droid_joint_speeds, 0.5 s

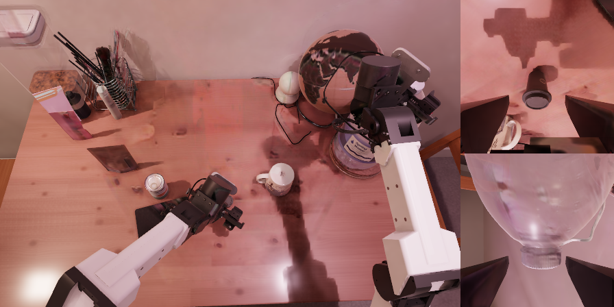R joints 5 122 135 -41 59 26, 545 -399 370, 52 -81 -26, 84 55 -1, 67. L joints -38 113 78 -25 -2 0, 381 16 56, 38 -28 -88, 59 80 0, 62. Camera 150 6 865, 43 -2 -90, -2 -100 1

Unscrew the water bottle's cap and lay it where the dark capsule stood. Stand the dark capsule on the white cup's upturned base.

[0.00, -0.01, -0.01, 0.01, 0.00, 0.00, 0.24, 0.00, 0.12, 0.06, 0.07, 0.00, 0.00, 0.30]
